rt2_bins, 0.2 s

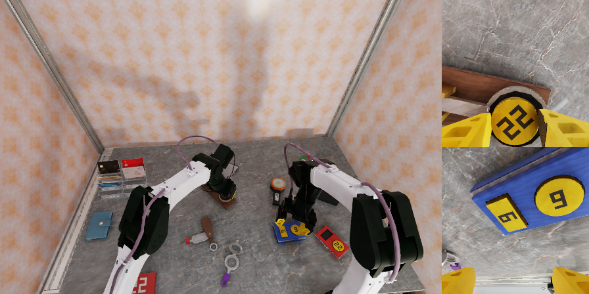R 250 -234 84, -29 26 -92, -41 -90 -12, 59. L 421 -30 58, 18 -28 -94, -57 -81 13, 35. Camera -49 8 800, 69 -3 -72, -6 -100 -1

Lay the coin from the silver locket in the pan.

0 128 128 128 128 128 128 95 128 128 128 128 128 128 171
